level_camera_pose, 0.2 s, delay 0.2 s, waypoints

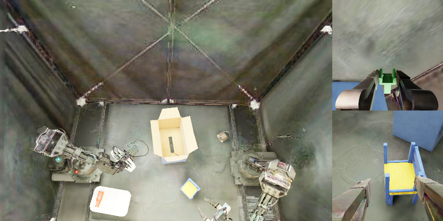R 186 1062 27, -64 38 67, 71 -4 71, 44. L -199 1152 290, 15 82 55, -73 -29 62, 27. Camera 1239, 1 90 44, 100 -1 0
R546766257436538567571496571044 L450788323515582555427471562027

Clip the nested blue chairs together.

R546750258438551560569500572044 L463783315522571567437458565000
